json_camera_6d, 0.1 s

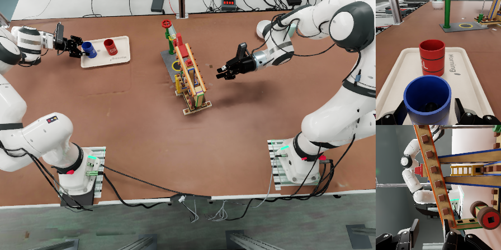R 148 -244 991, -94 32 -13, 2 42 91, 41. L -597 -454 1265, 86 6 51, 17 91 -39, 73. Camera 1030, -1 -39 -92
{"right": {"position": [0.148, -0.244, 0.991], "rotation": [-0.344, -0.846, 0.406, 0.025, 0.424, 0.905], "gripper": 0.041}, "left": {"position": [-0.597, -0.454, 1.265], "rotation": [0.481, -0.418, -0.771, 0.166, 0.907, -0.388], "gripper": 0.073}}

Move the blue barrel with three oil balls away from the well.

{"right": {"position": [0.148, -0.244, 0.991], "rotation": [-0.345, -0.847, 0.404, 0.026, 0.422, 0.906], "gripper": 0.040}, "left": {"position": [-0.620, -0.457, 1.254], "rotation": [0.480, -0.417, -0.772, 0.167, 0.907, -0.387], "gripper": 0.072}}
